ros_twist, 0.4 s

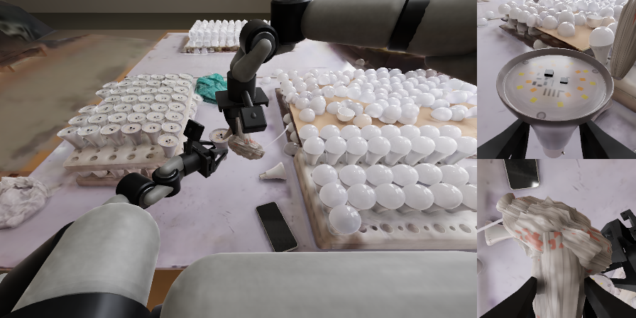R 435 52 299, 0 0 -100, -21 98 0, 31. L 486 112 195, 70 -69 -20, -70 -72 5, 41. Base. Camera 63 60 584, 70 -1 -71, -1 -100 0

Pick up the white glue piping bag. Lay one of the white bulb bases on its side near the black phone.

right_twist: {linear: {x: 0.000, y: 0.001, z: 0.005}, angular: {x: 0.00, y: -0.01, z: 0.00}}
right_gripper: {position: 0.010}
left_twist: {linear: {x: 0.006, y: -0.015, z: 0.005}, angular: {x: -0.01, y: 0.00, z: -0.03}}
left_gripper: {position: 0.018}
cmd_vel: {linear: {x: 0.000, y: 0.000}, angular: {z: -0.003}}
